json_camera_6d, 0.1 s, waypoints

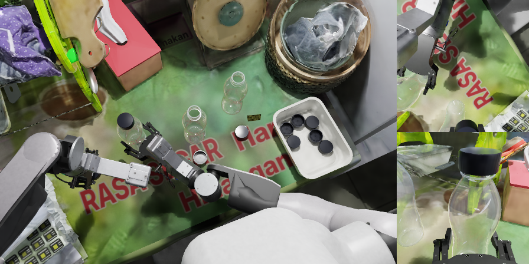R -176 8 1058, -78 -50 37, 60 -77 22, 61. L -246 93 910, -3 23 97, -20 95 -23, 39. Camera 1104, 0 -28 -96
{"right": {"position": [-0.176, 0.008, 1.058], "rotation": [-0.171, -0.396, -0.902, 0.600, -0.768, 0.224], "gripper": 0.061}, "left": {"position": [-0.246, 0.093, 0.910], "rotation": [0.978, 0.205, -0.021, -0.205, 0.952, -0.226], "gripper": 0.039}}

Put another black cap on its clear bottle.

{"right": {"position": [-0.176, 0.008, 1.059], "rotation": [-0.169, -0.396, -0.903, 0.601, -0.767, 0.224], "gripper": 0.021}, "left": {"position": [-0.269, 0.061, 0.880], "rotation": [0.999, -0.016, 0.035, 0.023, 0.977, -0.213], "gripper": 0.000}}
